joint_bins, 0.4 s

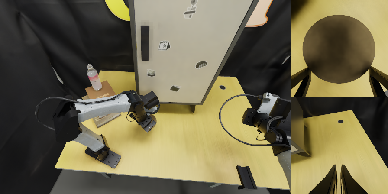R joints 5 69 69 -35 0 0, 367 -277 290, 82 8 -57, 10 -100 0, 9. L joints -36 79 58 -59 -1 -15, 215 160 114, 17 -9 -98, -36 -93 3, 93. Camera -111 1 781, 58 26 -77, 41 -91 0

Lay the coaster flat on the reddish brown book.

128 128 128 128 128 128 25 152 98 116 111 127 128 231
